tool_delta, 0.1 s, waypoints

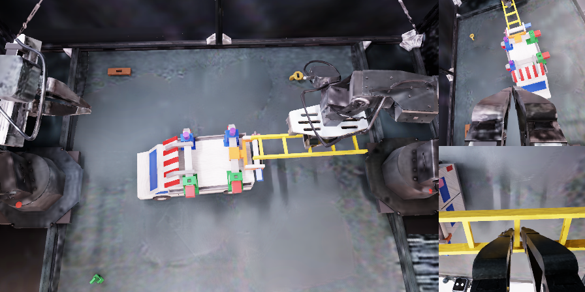R 204 651 238, -7 100 1, 99 7 9, 5. L -212 460 229, 71 70 8, -11 22 -97, 0. Camera 822, 1 94 34, 100 -1 0

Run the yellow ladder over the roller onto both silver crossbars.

R498501510500500500495 L500500500499500500500
